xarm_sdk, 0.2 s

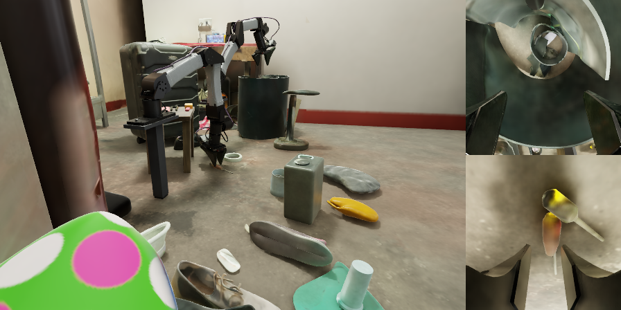R 105 43 36, -15 3 -99, 43 90 -4, 34. L 162 754 501, 26 40 -88, 84 -54 1, 86. Camera 545 -1024 490, -30 89 -34, 95 32 0
right.set_servo_cartesian([105.0, 43.0, 36.2, -178.0, -8.9, 154.5])
right.set_gripper_position(335)
left.set_servo_cartesian([161.8, 753.9, 501.1, 179.4, -28.7, 57.8])
left.set_gripper_position(841)

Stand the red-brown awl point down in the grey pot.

right.set_servo_cartesian([108.1, 48.1, 35.3, -179.6, -8.8, 153.3])
right.set_gripper_position(338)
left.set_servo_cartesian([162.0, 754.0, 501.0, 179.3, -28.8, 57.9])
left.set_gripper_position(850)
